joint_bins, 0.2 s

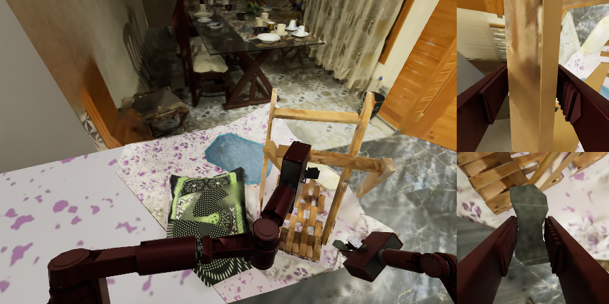R joints 125 -64 -89 -87 38 68 -43, 564 -409 118, 46 18 -87, 59 -80 14, 24. L joints 6 103 -3 -70 25 52 -1, 698 -211 472, 85 -50 -16, -19 0 -98, 39. Base. Camera 257 2 922, 71 1 -70, 0 -100 -2

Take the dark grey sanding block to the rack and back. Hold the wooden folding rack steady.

131 132 127 136 136 130 116 0 128 128 128 128 128 128 128 79 128 128 128
